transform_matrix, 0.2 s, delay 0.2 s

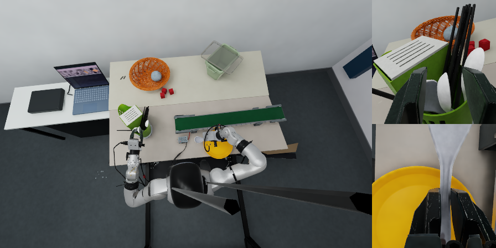R 227 -153 90, 7 41 -91, 100 1 8, 9. L 294 245 193, 99 -12 -8, -13 -97 -20, 33. Camera 53 -4 987, 30 -2 -95, -12 -99 -1
right matrix: -0.042 0.997 0.069 0.227 0.914 0.010 0.406 -0.153 0.403 0.080 -0.911 0.090; gripper: 0.009
left matrix: 0.054 -0.133 0.990 0.294 -0.206 -0.971 -0.120 0.245 0.977 -0.197 -0.080 0.193; gripper: 0.033

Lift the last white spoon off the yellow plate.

right matrix: -0.048 0.992 0.117 0.247 0.839 -0.024 0.544 -0.105 0.542 0.124 -0.831 0.114; gripper: 0.000
left matrix: 0.022 -0.151 0.988 0.283 -0.177 -0.973 -0.145 0.237 0.984 -0.172 -0.049 0.206; gripper: 0.034
